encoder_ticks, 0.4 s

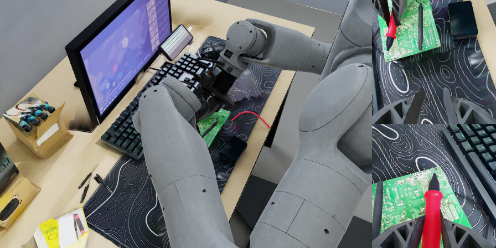R joints -99 -72 75 -118 -31 42 67, 336 -14 66, 28 61 -74, 91 -42 0, 18. L joints 59 -18 -46 -129 -6 29 -67, 285 131 160, 4 -41 -91, -95 26 -16, 24. Camera 70 574 852, 28 -56 -78, -90 -44 0
927,1229,2901,707,1699,2524,2815,18,2721,1845,1526,577,1975,2377,1281,24

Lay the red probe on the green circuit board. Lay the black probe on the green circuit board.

925,1230,2903,706,1700,2523,2816,34,2721,1845,1526,577,1975,2377,1281,24
